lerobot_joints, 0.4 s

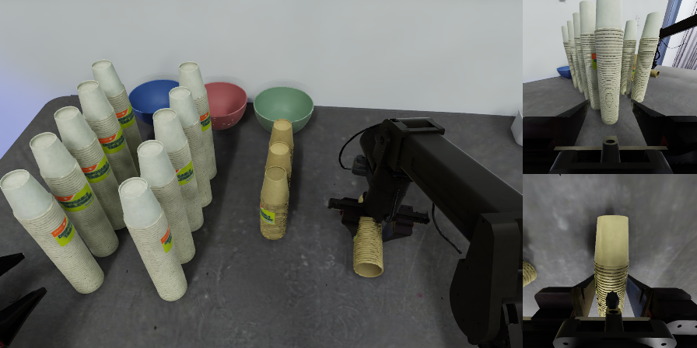R joints 10 144 127 -73 -2 16, 475 -210 21, -2 4 -100, -10 -99 -3, 45. L joints 40 95 16 56 77 23, 298 328 102, 77 -63 -11, -63 -77 0, 76. Camera 72 -47 607, 68 7 -73, 10 -100 0
{"right_j1.pos": 10.5, "right_j2.pos": 143.5, "right_j3.pos": 126.8, "right_j4.pos": -72.6, "right_j5.pos": -1.5, "right_j6.pos": 15.9, "right_grip.pos": 52, "left_j1.pos": 40.0, "left_j2.pos": 94.6, "left_j3.pos": 16.3, "left_j4.pos": 55.7, "left_j5.pos": 77.3, "left_j6.pos": 23.3, "left_grip.pos": 87}

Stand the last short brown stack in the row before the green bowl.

{"right_j1.pos": 10.5, "right_j2.pos": 143.1, "right_j3.pos": 129.5, "right_j4.pos": -76.1, "right_j5.pos": -1.5, "right_j6.pos": 15.9, "right_grip.pos": 42, "left_j1.pos": 40.0, "left_j2.pos": 94.6, "left_j3.pos": 16.3, "left_j4.pos": 55.7, "left_j5.pos": 77.3, "left_j6.pos": 23.3, "left_grip.pos": 87}
